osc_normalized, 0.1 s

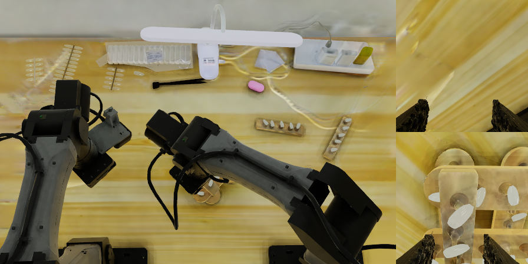R 184 17 69, -1 -1 -100, 71 -70 0, 43. L 196 234 112, -1 0 -100, -71 -70 1, 53. Camera 1 22 967, 30 0 -96, -1 -100 0

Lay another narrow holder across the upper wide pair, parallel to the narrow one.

[0.015, -0.041, 0.063, 0.004, -0.003, 0.002, 0.10, 0.000, 0.000, 0.000, 0.000, 0.000, 0.000, -0.15]
